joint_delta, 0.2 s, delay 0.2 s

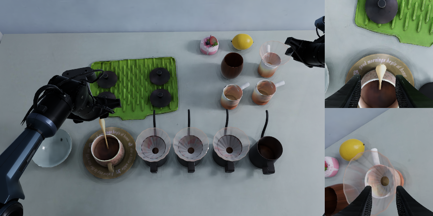R joints -14 124 -104 32 48 -7, 551 -342 144, 58 26 -77, -22 -86 -46, 27. L joints -16 88 -67 5 62 -30, 321 240 162, 23 5 -97, 23 -97 0, 41. Camera -1 6 862, 44 6 -90, 5 -100 -4

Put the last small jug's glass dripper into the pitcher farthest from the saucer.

R497507486493504508501 L500500500500500500499
